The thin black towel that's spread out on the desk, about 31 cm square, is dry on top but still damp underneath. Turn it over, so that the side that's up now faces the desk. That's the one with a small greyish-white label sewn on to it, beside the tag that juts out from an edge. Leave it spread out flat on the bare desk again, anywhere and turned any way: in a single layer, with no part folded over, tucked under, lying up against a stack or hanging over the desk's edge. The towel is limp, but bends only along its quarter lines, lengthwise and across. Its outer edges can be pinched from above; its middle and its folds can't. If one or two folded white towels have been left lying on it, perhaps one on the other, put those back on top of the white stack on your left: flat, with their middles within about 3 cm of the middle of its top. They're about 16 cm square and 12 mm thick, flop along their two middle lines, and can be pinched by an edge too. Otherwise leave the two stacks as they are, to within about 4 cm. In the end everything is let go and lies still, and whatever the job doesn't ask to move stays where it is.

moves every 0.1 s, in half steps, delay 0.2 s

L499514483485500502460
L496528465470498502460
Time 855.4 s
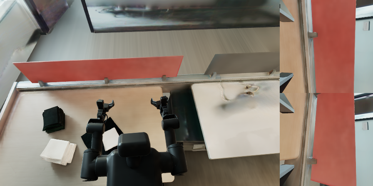C559 R539795420480528594598502521107e559793286 L429796415508528596600499491106e424793278

L492526452460498503460
L492532445453498503463e473490535
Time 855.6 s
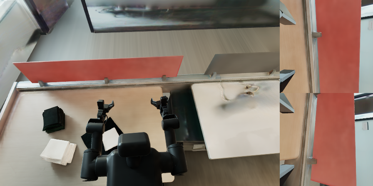C559 R539795420480528594598502521107e559793286 L429799412508536593600499492088e423793279

L491530444453496503476e476486549
L488532445454498506487
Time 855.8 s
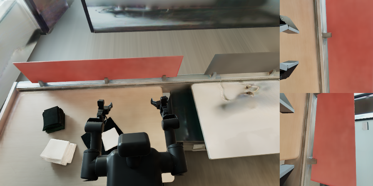C559 R539795420480528594598502521107e559793286 L429804406507552585600498493060e422793281

L492532442452498505500
L492530442451498502500
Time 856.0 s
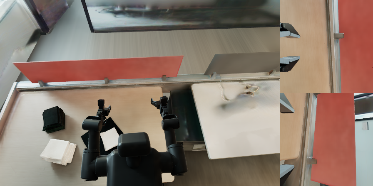C559 R539795420480528594598502521107e559793286 L428809399505567574600499494043e420791286

L477544421439496506500e389440555
L470550398427494506500e395436557
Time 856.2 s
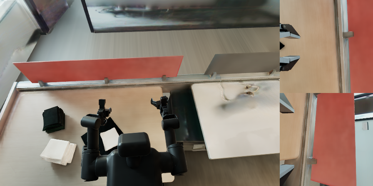C559 R539795420480528594598502521107e559793286 L429811396505574567600499494042e417790290

L462558367428482501500e399450507
L449566337432468499500e395460457
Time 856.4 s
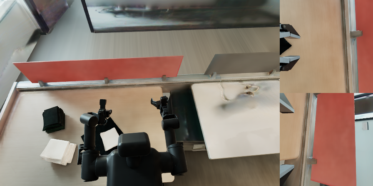C559 R539795420480528594598502521107e559793286 L430815392504581559600499494042e412787293

L439578309436454497500e399470402
L439590290443446497500e417478362
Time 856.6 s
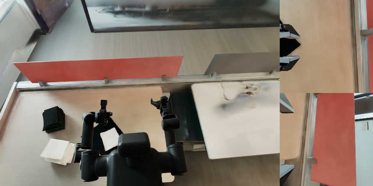C559 R539795420480528594598502521107e559793286 L430817386503587550600498497042e406785293

L455586306456452498500e447484352
L476566347473466497500
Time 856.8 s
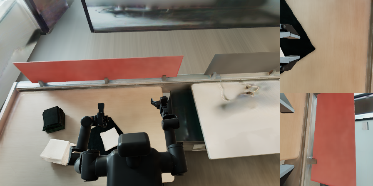C559 R539795420480528594598502521107e559793286 L425823371498594534599497514042e398782285

L484542395485474498500
L485534415489476498500e481476422
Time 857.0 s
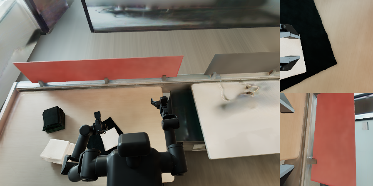C559 R539795420480528594598502521107e559793286 L421831353495598521596499529042e394781271

L492520442494484498500e467468451
L492514457494492501500
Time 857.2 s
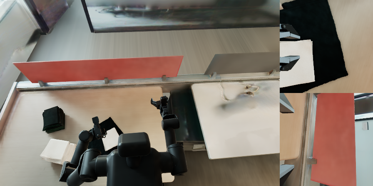C559 R539795420480528594598502521107e559793286 L419835344495599516592499538042e393780262

L500508478
L500504493e490492496
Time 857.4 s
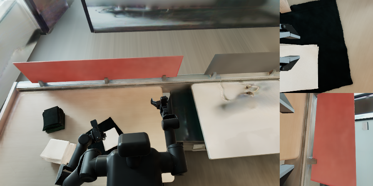C559 R539795420480528594598502521107e559793286 L418837338494599514590500543042e391777257

Le489492502
hold
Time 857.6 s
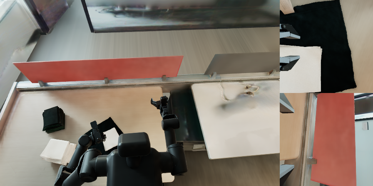C559 R539795420480528594598502521107e559793286 L418838337494599513590500544042e390777256

hold
hold
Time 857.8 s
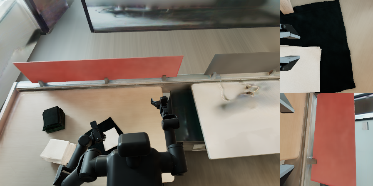C559 R539795420480528594598502521107e559793286 L418838337494599513590500544042e389776256

L504504498
L507510497
L507512497e479482508
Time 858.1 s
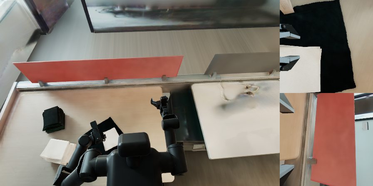C559 R539795420480528594598502521107e559793286 L418838337494599513590500544042e389776256

L506514494e470476509
L504512493499504502500
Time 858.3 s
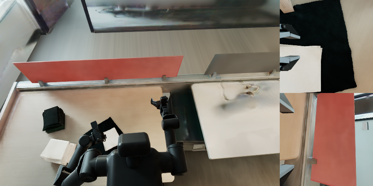C559 R539795420480528594598502521107e559793286 L419839337494599513590500544042e389776256

L508512495
L504512498
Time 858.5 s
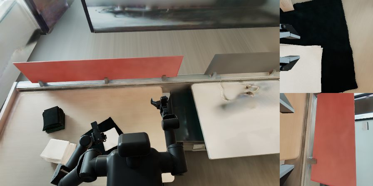C559 R539795420480528594598502521107e559793286 L420840336494599513590500544042e386773257

L504512498e486488508
L506512499e482484510
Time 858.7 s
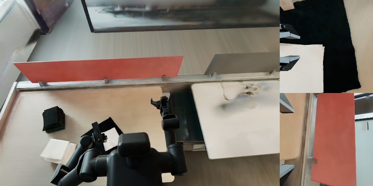C559 R539795420480528594598502521107e559793286 L420841336494599513590500543042e386773257

L504510498
L506512499
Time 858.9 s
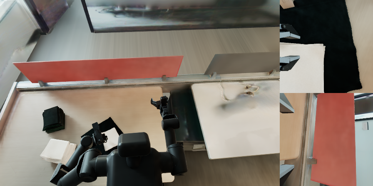C559 R539795420480528594598502521107e559793286 L421843335494599513590500543042e385772258

L504512498
L503512499e490492508
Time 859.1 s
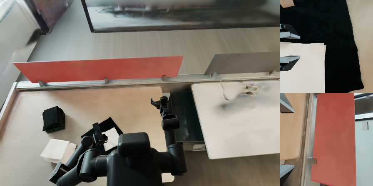C559 R539795420480528594598502521107e559793286 L422843335494599513590500543042e384772258

L500512500e486490510
L497512501
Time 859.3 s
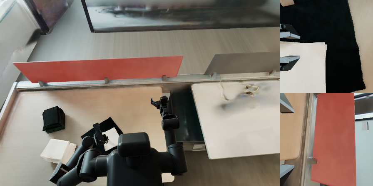C559 R539795420480528594598502521107e559793286 L422845335494599513590500543042e384772258

L499512502
L499512502
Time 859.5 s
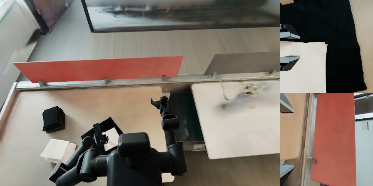C559 R539795420480528594598502521107e559793286 L422846335494599513590500543042e383771259

L499514502
L497514501e492494509
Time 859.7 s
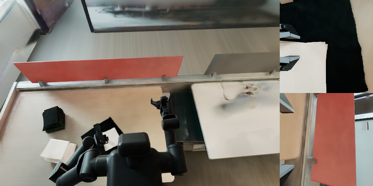C559 R539795420480528594598502521107e559793286 L422847335494599513590500543042e384771259

L500500500
L500500500
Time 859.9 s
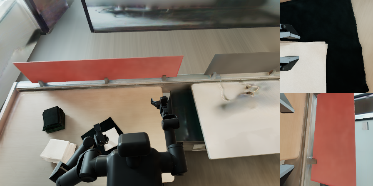C559 R539795420480528594598502521107e559793286 L422848335494599513590500543042e384771259

hold
hold
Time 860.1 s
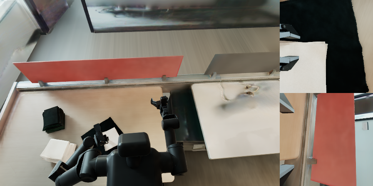C559 R539795420480528594598502521107e559793286 L423848335494599513590500543042e383771260

L498502499500500500460
L498502499500500500460
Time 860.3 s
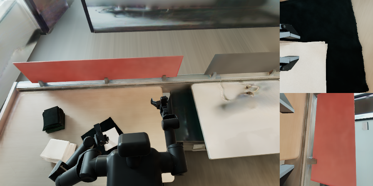C559 R539795420480528594598502521107e559793286 L423848335494599513590500543042e383771260

L497504498500500500470
L500504496498500499486
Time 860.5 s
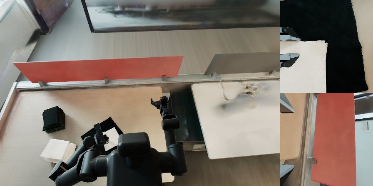C559 R539795420480528594598502521107e559793286 L423848335495599513590499543030e383771260

L500504496498500499491
L500504496500500500491
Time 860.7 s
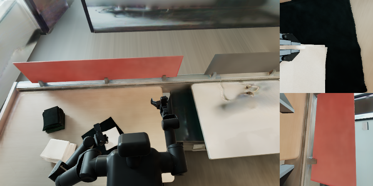C559 R539795420480528594598502521107e559793286 L423848336494599514590499543009e383771260

L499504497500500500491
L499502497
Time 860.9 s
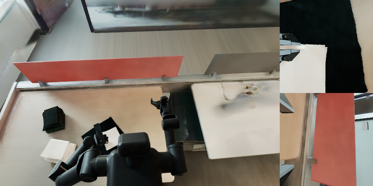C559 R539795420480528594598502521107e559793286 L423848336495599514590499543009e383771260

L499502497
L499502497
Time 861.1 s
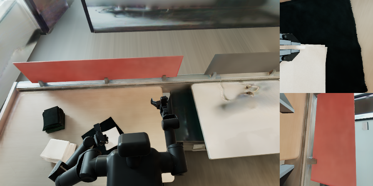C559 R539795420480528594598502521107e559793286 L423848336495599514590499543009e383771260

L499502497
L499502497
L499502497
L499502497
L499502497
L496482495
L494462494
L491430499
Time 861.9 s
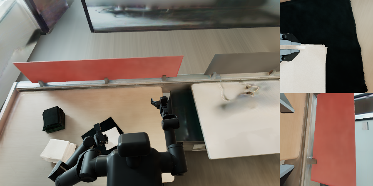C559 R539795420480528594598502521107e559793286 L423847335495599513590499543009e382770260

L490410501
L485392502e446428513
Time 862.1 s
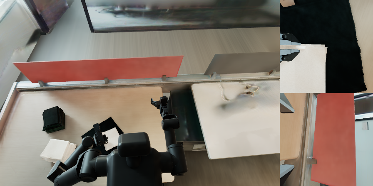C559 R539795420480528594598502521107e559793286 L422843334495599513590499543009e380768260

L484382499e438406520
L467384493
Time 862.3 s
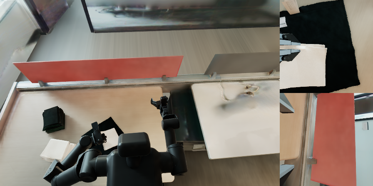C559 R539795420480528594598502521107e559793286 L421833334495599512590499543009e377763260

L453392484
L425410473501516503491e484432443
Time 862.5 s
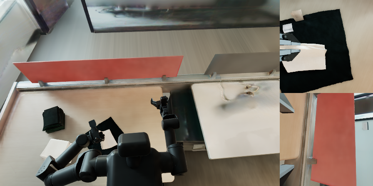C559 R539795420480528594598502521107e559793286 L419822333495599513590499543009e371754261

L404424465501530503491e500454429
L381448460502534504491
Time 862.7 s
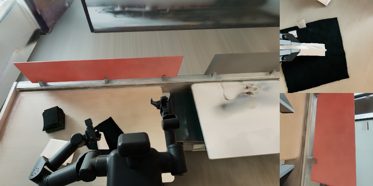C559 R539795420480528594598502521107e559793286 L414811331496599513592498540009e368746257

L370466458503534502491
L370478455502532501491
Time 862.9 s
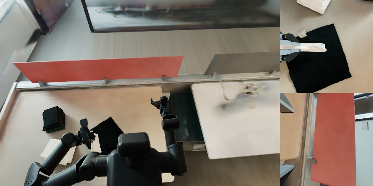C559 R539795420480528594598502521107e559793286 L405805326497599513596499527009e368743250

L370480455502530501491e508498477
L378482460502528501491e494432468
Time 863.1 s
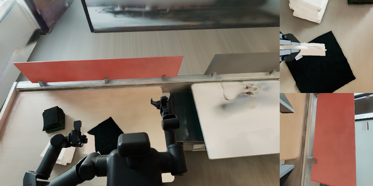C559 R539795420480528594598502521107e559793286 L392803321499599513599499513009e370743245

L384480462502526501491
L393480460501532503491e506394442
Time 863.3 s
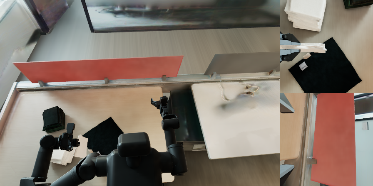C559 R539795420480528594598502521107e559793286 L381802317501599514600498503009e371742242

L384474455501534503491e512376437
L395468459499532502491e514378445
